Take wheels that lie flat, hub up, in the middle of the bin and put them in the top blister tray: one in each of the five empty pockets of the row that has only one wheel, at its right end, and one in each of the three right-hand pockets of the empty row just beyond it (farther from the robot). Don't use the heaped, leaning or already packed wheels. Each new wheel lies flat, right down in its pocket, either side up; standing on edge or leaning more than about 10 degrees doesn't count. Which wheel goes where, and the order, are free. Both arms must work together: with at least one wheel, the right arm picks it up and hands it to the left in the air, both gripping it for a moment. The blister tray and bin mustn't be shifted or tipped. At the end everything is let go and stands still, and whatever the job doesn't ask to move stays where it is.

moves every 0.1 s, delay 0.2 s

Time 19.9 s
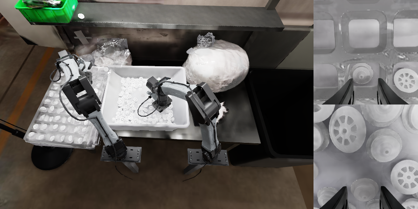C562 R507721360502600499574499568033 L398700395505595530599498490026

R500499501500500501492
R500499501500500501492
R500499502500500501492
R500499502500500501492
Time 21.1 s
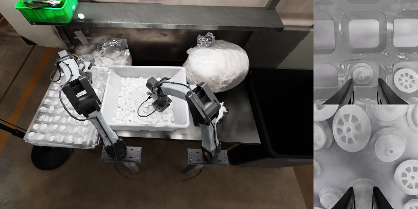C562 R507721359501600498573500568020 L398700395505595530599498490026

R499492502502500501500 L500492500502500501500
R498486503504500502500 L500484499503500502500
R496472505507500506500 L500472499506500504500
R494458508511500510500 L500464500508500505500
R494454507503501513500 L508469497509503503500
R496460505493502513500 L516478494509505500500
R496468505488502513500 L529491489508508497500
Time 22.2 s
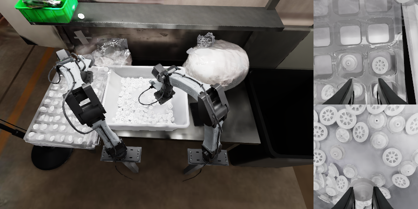C562 R506702363483598494575516564020 L406688390504590544599503485026

R492486502489500509500 L537500491506511495500
R493483504488501511500 L545501487507513494500
R493488505491500509500 L534498493506511495500
R492488504492500509500 L534497492506511495500
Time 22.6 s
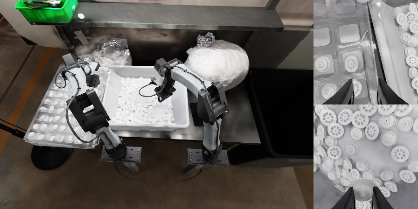C562 R505697363476596484574529561020 L417687387512586549597500476026

R492488503491500508500 L537499490506512494500
R493485504490501509500 L545499485507513494500
R494490504493500507500 L533497491506511495500
R494493504495500506500 L534496489505510495513
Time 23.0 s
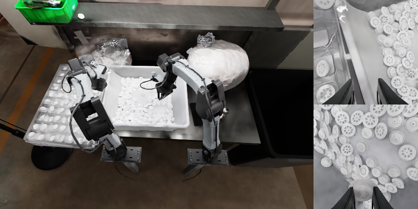C562 R504692363469592475572540557020 L428687383521582553594498467026

R494495502495500505500 L536498487505511495513
R495495502495500505500 L544498483506512494507
R497497503496500504500 L532497489505510495500
R497498503498500503500 L532497488504509495500
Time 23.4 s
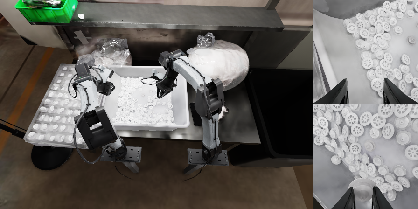C562 R503689364464588470570547554020 L439686378529577556590497457039

R497500503 L535498485504510495500
R497500502 L542497481505511494500
R498501502 L531496487504508495500
R498501502 L531496487504508494500
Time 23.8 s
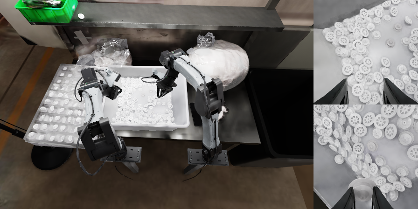C562 R503689364462587469569549554020 L449684374537573558586497448039

R498501502 L534498484504509493500
L541497479504511492500
L531497485502508493500
L531497486502507494500
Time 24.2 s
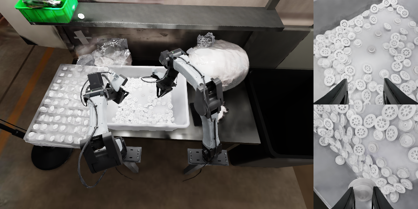C562 R503689365461587469568550553020 L460682368546567559580498440039

L534499485502508494500
L540498480502509493500
L529499485500506494500
L530502487500506494500
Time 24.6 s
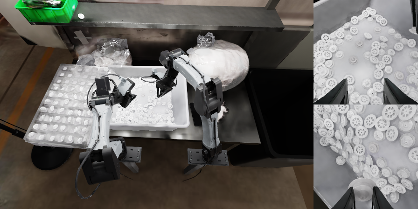C562 R502689365461587468568550553020 L471680363554560559573500432039

L534504489501507494500
L537505487500508494500
L525506491498504496500
L518511499496500498500
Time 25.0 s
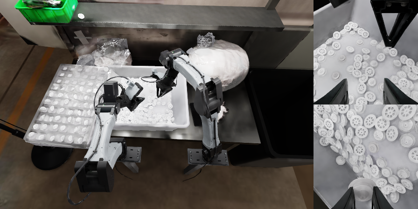C562 R502689365461587468568550553020 L482679359564552556565502424039

L515514505496499499500
L514516507495498500500
L511516507495497501500
L509516507495497501500
